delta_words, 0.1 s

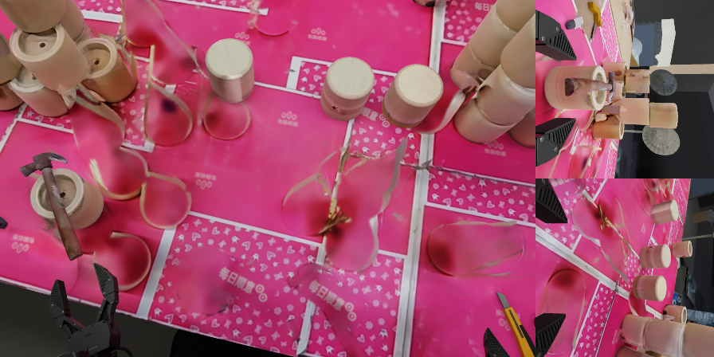R 448 788 -12, -22 58 79, 97 2 26, 108. L -401 867 73, -41 11 90, 91 0 42, 77. Camera 1021, 0 95 31, 100 0 0

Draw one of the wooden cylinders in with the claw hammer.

L down 6 away 2 tipaway 1 ccw 2 tipleft 1 close 1
